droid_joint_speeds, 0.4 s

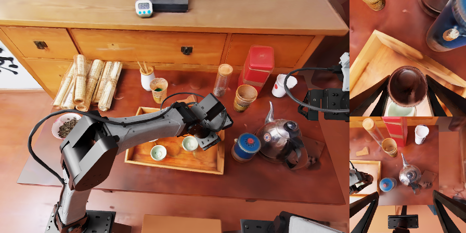R joints -12 76 98 -85 -6 -10, 268 -349 312, 47 0 -88, -1 -100 -1, 98. L joints -53 121 93 -33 4 9, 303 -107 70, 22 -42 -88, -89 -46 -1, 63. Camera -17 -1 709, 53 4 -85, 5 -100 -1

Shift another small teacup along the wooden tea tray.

[0.00, 0.00, 0.00, 0.00, 0.00, 0.00, 0.00, 0.01, 0.00, -0.01, 0.01, 0.02, 0.00, 0.39]
